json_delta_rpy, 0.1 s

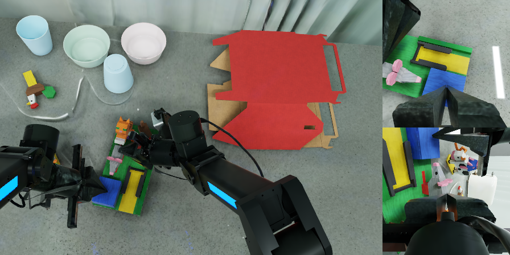R 447 88 83, 22 85 -48, 13 46 88, 0. L 360 131 62, 2 -59 -81, -100 -3 0, 0. Camera 168 6 853, 40 -9 -91, -2 -100 8

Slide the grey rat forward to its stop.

{"right": {"position": {"x": -5.5, "y": 2.3, "z": -0.8}}, "left": {"position": {"x": -0.2, "y": -0.6, "z": 0.0}}}
